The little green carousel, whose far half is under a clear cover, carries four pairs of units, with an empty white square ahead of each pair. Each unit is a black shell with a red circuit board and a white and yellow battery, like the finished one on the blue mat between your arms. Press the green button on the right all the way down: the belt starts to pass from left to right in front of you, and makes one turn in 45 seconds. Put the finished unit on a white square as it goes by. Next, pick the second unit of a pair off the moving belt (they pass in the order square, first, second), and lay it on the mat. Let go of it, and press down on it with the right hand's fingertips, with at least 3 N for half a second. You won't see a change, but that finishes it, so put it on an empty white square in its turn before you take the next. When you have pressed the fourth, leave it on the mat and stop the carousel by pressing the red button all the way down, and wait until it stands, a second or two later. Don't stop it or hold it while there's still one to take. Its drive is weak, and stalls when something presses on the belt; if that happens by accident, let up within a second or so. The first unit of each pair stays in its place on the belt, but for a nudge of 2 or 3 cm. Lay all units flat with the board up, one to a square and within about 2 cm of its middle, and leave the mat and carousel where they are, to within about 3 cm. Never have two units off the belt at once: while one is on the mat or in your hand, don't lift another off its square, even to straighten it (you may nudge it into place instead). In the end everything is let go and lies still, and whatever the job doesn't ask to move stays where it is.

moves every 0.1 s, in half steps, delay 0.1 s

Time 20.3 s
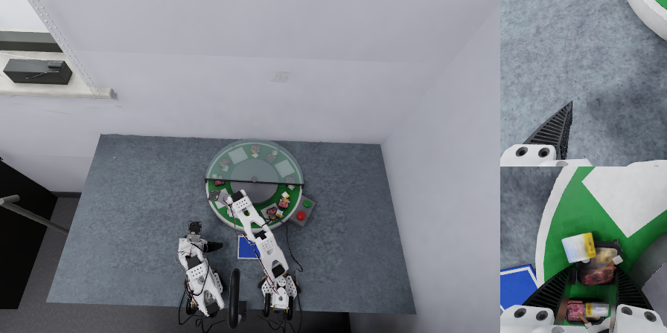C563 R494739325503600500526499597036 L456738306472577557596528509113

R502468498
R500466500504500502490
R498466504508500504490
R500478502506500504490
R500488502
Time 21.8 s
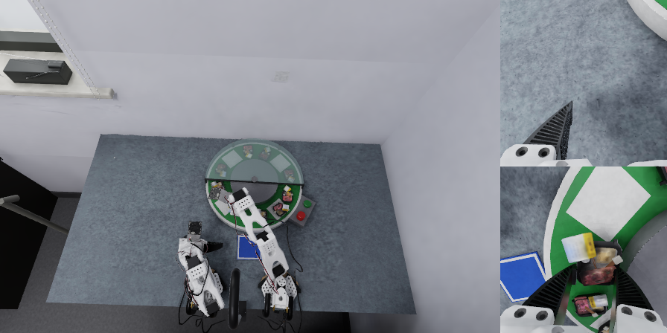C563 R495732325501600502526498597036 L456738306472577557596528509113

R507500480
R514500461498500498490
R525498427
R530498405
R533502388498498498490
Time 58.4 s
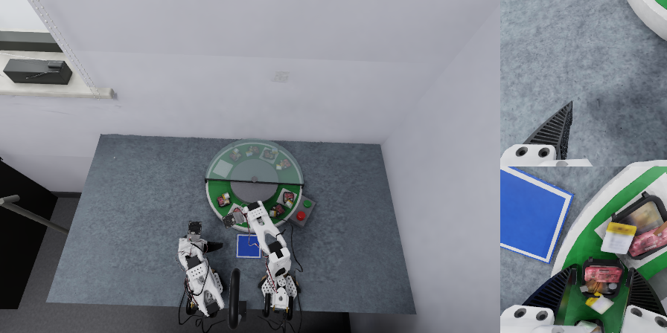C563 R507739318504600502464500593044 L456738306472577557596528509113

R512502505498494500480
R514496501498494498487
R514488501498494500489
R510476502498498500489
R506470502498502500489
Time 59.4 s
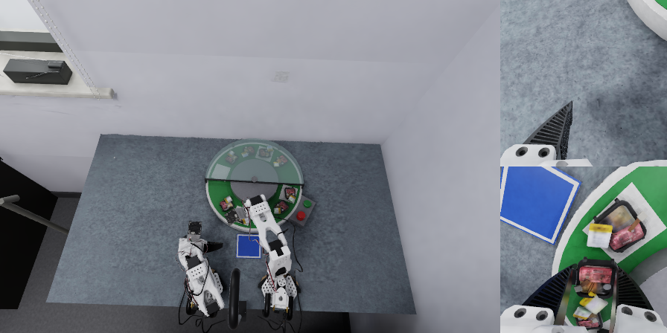C563 R509733318505600498459504591036 L456738306472577557596528509113

R502494504
R504494504
R504496504
R502498502
hold
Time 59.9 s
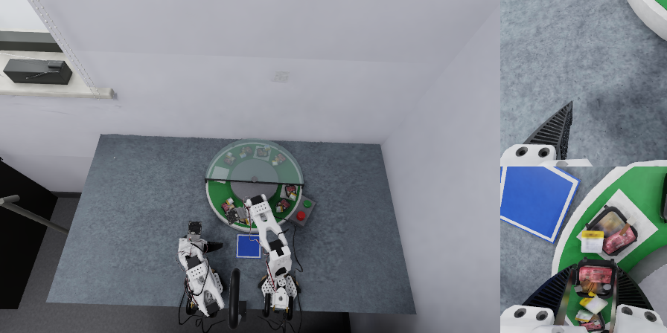C563 R510733318505600499459503591036 L456738306472577557596528509113

hold
hold
hold
hold
R495498484
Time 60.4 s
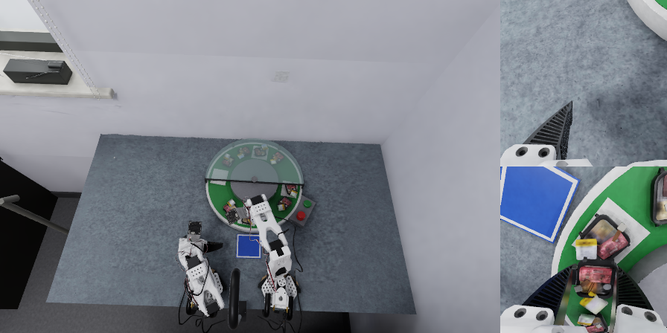C563 R510733318505600499459503591036 L456738306472577557596528509113

R489498468
R479502439500496500490
R470504417
R468508411
R468512413500496500490
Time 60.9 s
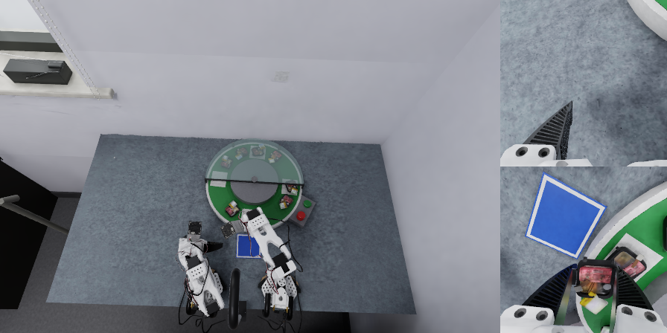C563 R505731304505600501459501591036 L456738306472577557596528509113

R477522431
R484528451502494500490
R493540472
R497550488
R502548494
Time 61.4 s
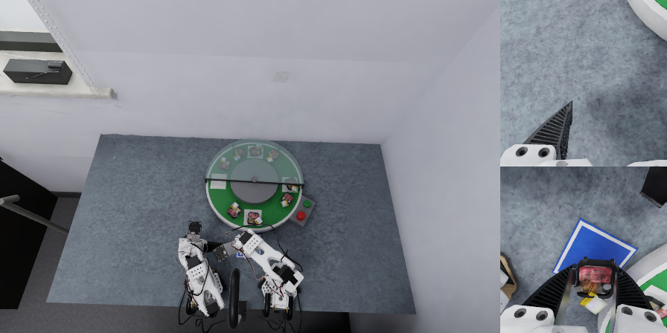C563 R501739295501600505457496590036 L456738306472577557596528509113

R504544492496500494490
R504530492
R504522492
R504514490498500496516
R505508488498500496516
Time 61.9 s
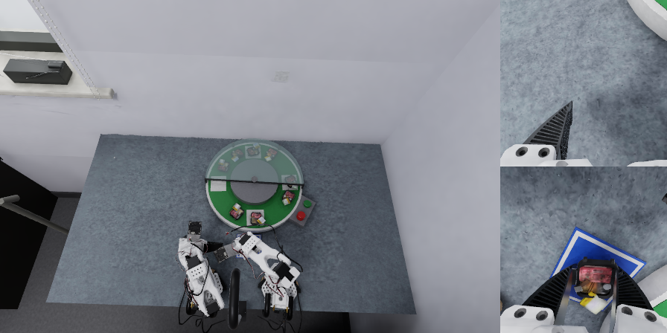C563 R501745294503600503458498591038 L456738306472577557596528509113

R505498488498498498512
R505492488
R502484492
R502482494
R500488496
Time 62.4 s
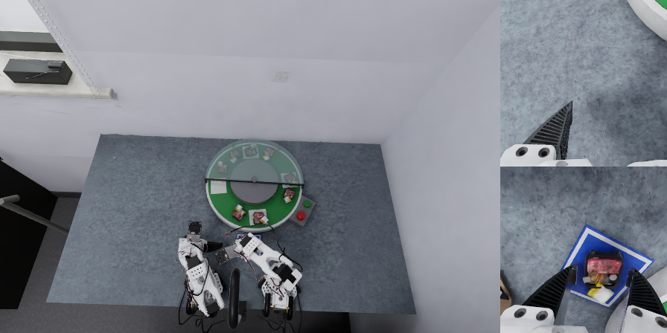C563 R503743292505600501457501590050 L456738306472577557596528509113

R498496498
hold
R498502496
hold
hold
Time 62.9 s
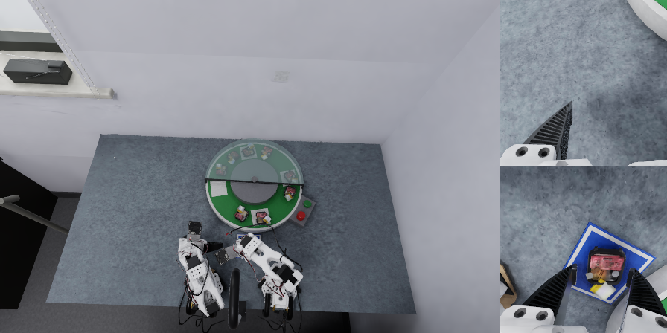C563 R502742292505600502457501590050 L456738306472577557596528509113

hold
hold
hold
hold
hold
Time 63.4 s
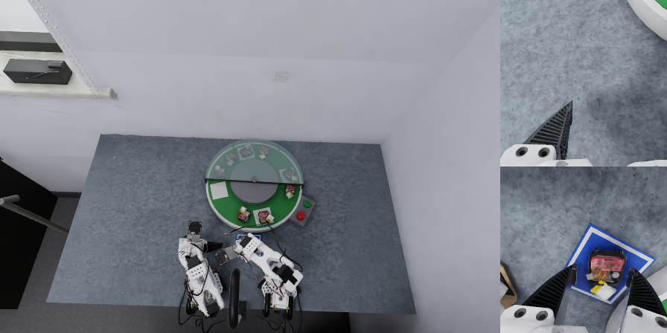C563 R502742292505600502457501590050 L456738306472577557596528509113

R495502514500500500473
R491502528498500498473
R490506535498500498460
R490508539498502498473
R495512522498502498487
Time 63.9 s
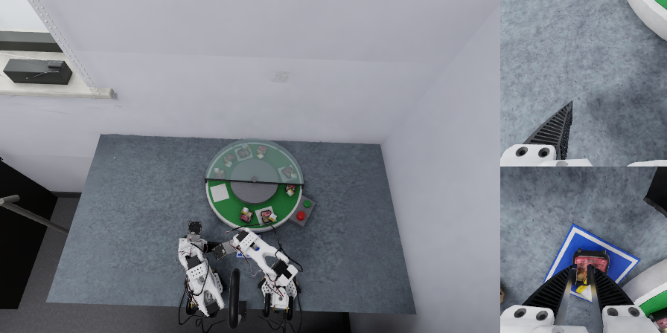C563 R500742297506600501456502590000 L456738306472577557596528509113

R500514508
R508516498
R514518493
R512512493
R510510496
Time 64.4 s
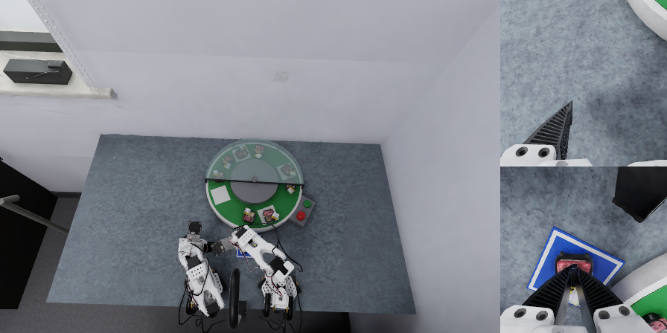C563 R498743299502600504457497590000 L456738306472577557596528509113

R510510496
R510510494
R510510494
R510510496
R510510496
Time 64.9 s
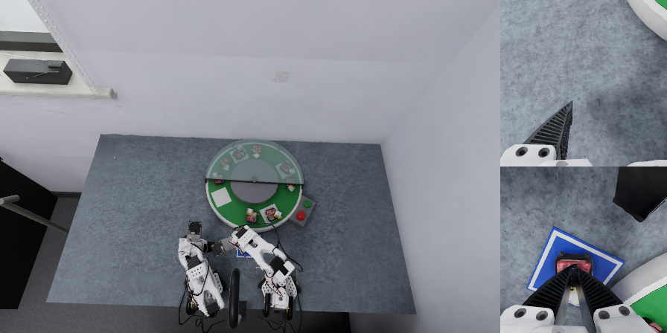C563 R498743299502600504457497590000 L456738306472577557596528509113

R510510496
R510510494
R510510496
R510510496
R510510496
